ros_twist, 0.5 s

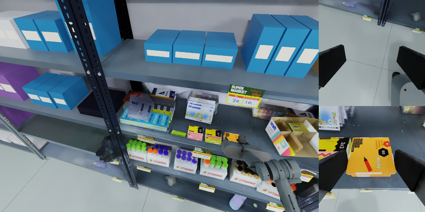R 706 -335 47, 76 -18 -62, -23 -97 0, 77. L 418 405 -277, 43 0 -90, -1 -100 -1, 88. Base. Camera 260 2 680, 75 4 -67, 3 -100 -2

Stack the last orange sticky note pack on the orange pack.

right_twist: {linear: {x: 0.003, y: 0.003, z: -0.019}, angular: {x: 0.00, y: -0.01, z: -0.01}}
right_gripper: {position: 0.072}
left_twist: {linear: {x: 0.000, y: 0.000, z: 0.000}, angular: {x: 0.00, y: 0.00, z: 0.00}}
left_gripper: {position: 0.088}
cmd_vel: {linear: {x: 0.000, y: 0.000}, angular: {z: 0.000}}
